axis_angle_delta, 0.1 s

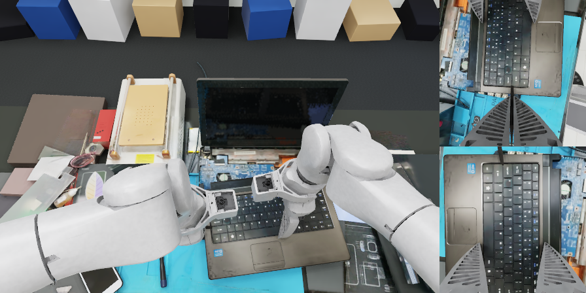R 599 -248 43, -1 8 -100, 99 14 0, 119. L 548 -58 84, 10 -9 -99, -98 -19 -8, 2. Camera 393 -108 752, 48 1 -88, 1 -100 0

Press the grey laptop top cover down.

right position: -0.1 0.0 -0.1; rotation: -0.77 0.17 0.62 0.6; gripper: 11.9
left position: -0.2 0.6 -0.6; rotation: -1.00 -0.07 -0.01 7.0; gripper: 0.0
